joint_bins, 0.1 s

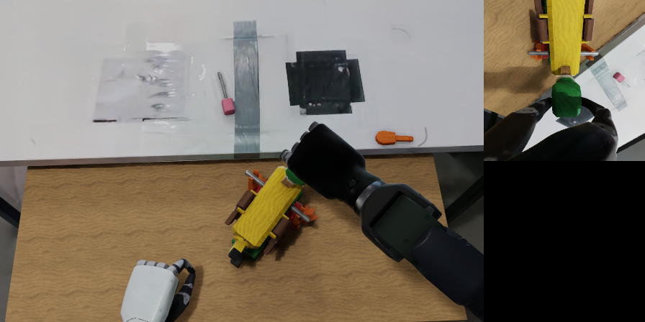R joints -44 -38 38 -21 -55 -1 39, 468 -103 145, 39 3 -92, 53 81 25, 37, tips 0 99 171, 1 154 187, -13 98 116, -31 103 119, -51 105 116. L joints 13 12 -22 -17 66 5 10, 330 74 -9, 49 -71 -51, 77 7 64, 0, tips 37 100 170, 37 123 179, 37 94 119, 53 96 115, 70 102 112. Camera 126 -17 905, 42 2 -91, 4 -100 0

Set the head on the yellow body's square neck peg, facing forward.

128 128 128 128 128 128 128 0 128 128 128 128 128 128 128 128 128 128 128 128 128 128 128 128 128 128 128 128 128 128 0 128 128 128 128 128 128 128 128 128 128 128 128 128 128 128
